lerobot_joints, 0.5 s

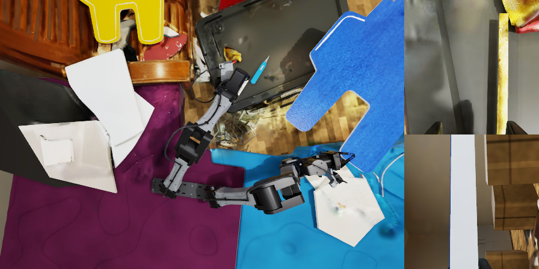R joints -64 130 64 69 8 92, 243 -623 140, 33 -94 4, 6 -3 -100, 10. L joints -26 139 105 -24 -24 -33, 550 -91 22, 61 17 -78, 25 -97 -1, 35. Camera 217 -74 951, 5 6 -100, 12 -99 -5
{"right_j1.pos": -63.6, "right_j2.pos": 130.2, "right_j3.pos": 63.5, "right_j4.pos": 69.2, "right_j5.pos": 7.8, "right_j6.pos": 92.3, "right_grip.pos": 10, "left_j1.pos": -25.8, "left_j2.pos": 139.1, "left_j3.pos": 105.0, "left_j4.pos": -24.2, "left_j5.pos": -24.3, "left_j6.pos": -32.7, "left_grip.pos": 36}

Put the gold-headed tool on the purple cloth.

{"right_j1.pos": -63.6, "right_j2.pos": 130.2, "right_j3.pos": 63.5, "right_j4.pos": 69.2, "right_j5.pos": 7.8, "right_j6.pos": 92.3, "right_grip.pos": 0, "left_j1.pos": -25.4, "left_j2.pos": 147.7, "left_j3.pos": 113.3, "left_j4.pos": -22.4, "left_j5.pos": -21.9, "left_j6.pos": -28.8, "left_grip.pos": 35}
